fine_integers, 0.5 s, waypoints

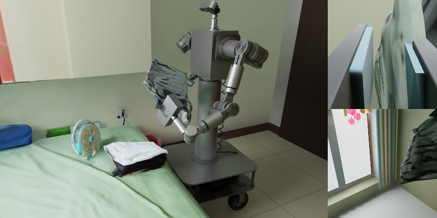R 215 -218 490, 75 65 8, -66 75 3, 82. L 470 276 562, 29 -78 55, -24 50 83, 12. Camera 855 1408 923, -33 -88 -34, -94 35 0
21457,-21800,48964,-5142,14289,5967,8159,47040,27599,56198,9835,1461,3701,1152

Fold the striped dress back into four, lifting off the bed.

21478,-21807,48952,-5155,14308,5966,8188,46463,27302,54256,11170,2364,2262,0
